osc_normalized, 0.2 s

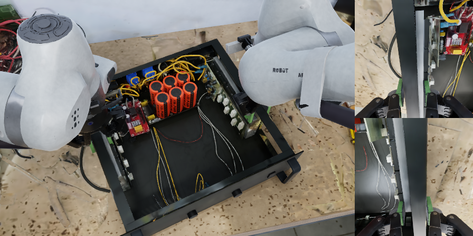R 549 -225 105, -8 0 -100, 23 -97 -2, 37. L 536 139 117, -1 0 -100, 23 -97 0, 34. Camera 204 30 771, 48 -9 -87, -19 -98 0

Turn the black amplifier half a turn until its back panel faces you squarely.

[-0.123, -0.037, -0.148, 0.005, 0.072, -0.001, 0.88, 0.064, 0.036, -0.181, 0.000, 0.006, -0.006, 0.87]
